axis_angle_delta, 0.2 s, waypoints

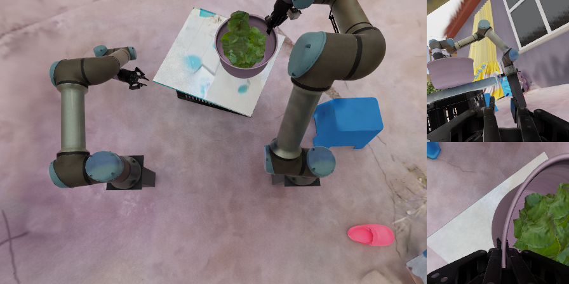R 661 -289 521, -13 24 -96, -44 86 28, 4. L 534 376 281, -42 -88 22, -89 36 -27, 29. Camera -140 -5 1465, 25 0 -97, -2 -100 0

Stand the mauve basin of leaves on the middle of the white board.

right position: 1.0 2.8 -0.6; rotation: -0.23 -0.09 0.97 0.9; gripper: 0.0
left position: 0.0 0.0 0.0; rotation: -0.40 0.92 -0.02 0.7; gripper: 2.9
